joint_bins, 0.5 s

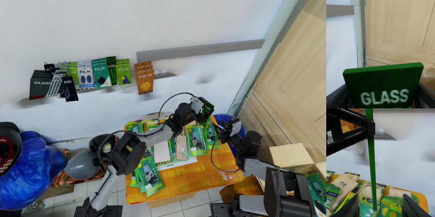R joints -12 80 22 49 -39 -5, 371 -278 180, 88 46 -12, 46 -89 -2, 45. L joints -47 134 105 27 10 -4, 444 -216 237, 54 -84 -3, -84 -54 7, 66. Camera -84 39 869, 63 -3 -77, -2 -100 2

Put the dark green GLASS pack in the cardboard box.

128 128 128 128 128 128 119 128 128 129 128 128 129 157
